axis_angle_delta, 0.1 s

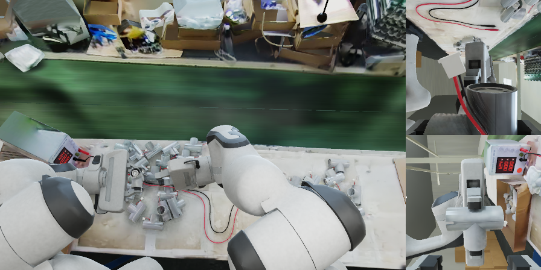R 328 166 235, -23 97 -1, -1 -1 -100, 51. L 326 239 233, 7 -100 -1, 100 7 2, 55. Camera 57 17 1114, 44 2 -90, 3 -100 -1

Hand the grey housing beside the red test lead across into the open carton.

right position: 0.3 -2.1 0.1; rotation: 0.11 -0.31 0.94 0.5; gripper: 5.1
left position: -0.7 3.1 -0.6; rotation: 0.56 -0.56 -0.61 6.0; gripper: 5.0
